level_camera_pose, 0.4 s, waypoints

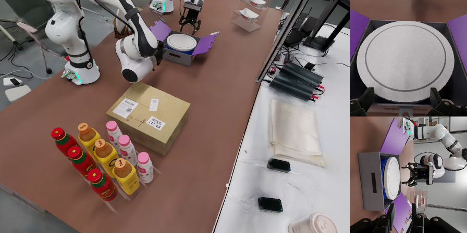R -26 611 912, 35 21 92, 8 -98 19, 30. L 126 733 1288, -28 70 -66, -93 -5 35, 85. Camera 841, 5 80 59, 100 -6 0
R494653478535521592508402519030 L532683572472570434407495535085

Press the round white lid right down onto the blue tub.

R494653478535520592508402519030 L531685573474571434407499536086
